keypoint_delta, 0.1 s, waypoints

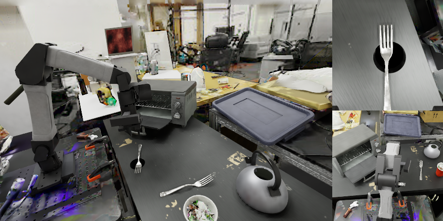R -169 365 576, 1 99 -13, -100 0 -9, 31. Camera 475, -4 43 90, 100 10 0

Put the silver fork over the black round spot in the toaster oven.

R512540493494500501503499502
